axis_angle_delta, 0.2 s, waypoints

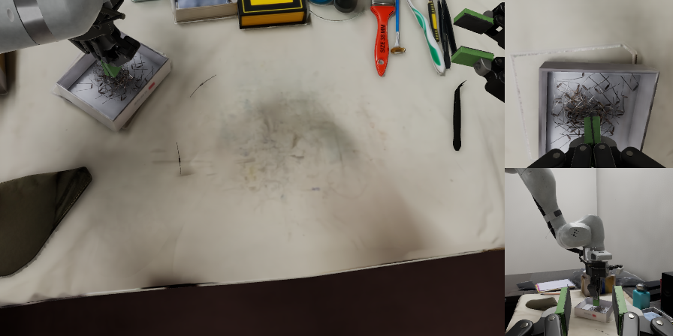R 409 -260 247, 16 95 27, 99 -17 0, 44. L 496 183 41, 1 -12 -99, -46 -88 10, 0. Camera -10 -3 841, 39 -2 -92, 0 -100 2

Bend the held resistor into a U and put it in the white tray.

right position: 0.1 0.0 0.0; rotation: 0.73 -0.65 -0.21 0.6; gripper: 4.4
left position: 0.3 -0.1 0.0; rotation: -0.66 -0.74 -0.15 0.6; gripper: 0.0
